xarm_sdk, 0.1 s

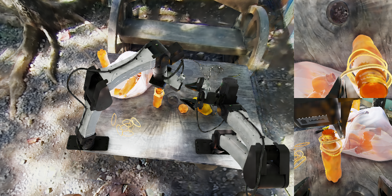R 210 -148 163, 34 91 -22, 94 -35 -2, 76. L 250 -36 164, 8 -11 -99, -91 39 -11, 4. Camera -189 11 878, 46 2 -89, 3 -100 -1
right.set_servo_cartesian([210.1, -147.7, 163.3, -174.8, -77.1, 64.3])
right.set_gripper_position(655)
left.set_servo_cartesian([250.4, -36.4, 164.3, -173.6, -3.8, -113.5])
left.set_gripper_position(33)

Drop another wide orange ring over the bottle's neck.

right.set_servo_cartesian([209.9, -147.7, 163.2, -174.9, -77.1, 64.5])
right.set_gripper_position(651)
left.set_servo_cartesian([247.7, -33.4, 169.2, -172.7, -4.3, -113.6])
left.set_gripper_position(8)
